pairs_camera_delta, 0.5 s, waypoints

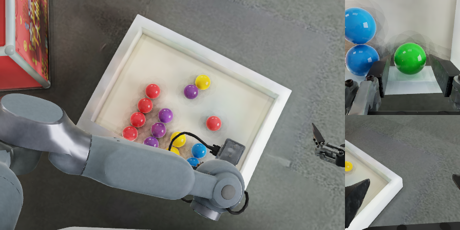R 340 6 963, -18 -67 72, 97 -23 4, 101. L 100 149 1135, 5 7 100, 89 44 -8, 50. Camera 1188, 0 -19 -98

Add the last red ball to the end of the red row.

L: position x=-1 y=-15 z=-46 rotation rx=-1.6 ry=+1.4 rz=-1.9 grip=-1
